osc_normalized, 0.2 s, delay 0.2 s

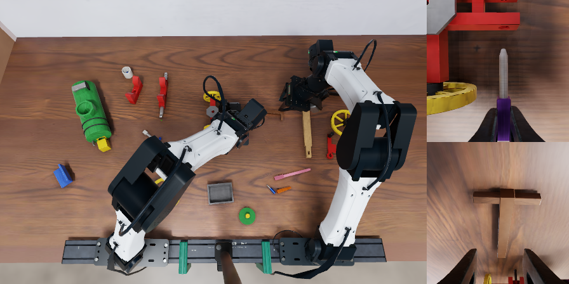R 447 -200 61, 6 39 -92, -99 12 -1, 31. L 351 -21 41, 39 1 -92, 1 -100 0, 9. Camera 56 27 794, 34 0 -94, 0 -100 0

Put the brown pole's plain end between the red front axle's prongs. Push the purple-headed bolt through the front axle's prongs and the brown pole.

[-0.002, 0.000, -0.048, 0.000, 0.000, 0.000, 0.36, 0.000, 0.000, 0.000, 0.000, 0.000, 0.000, 1.00]
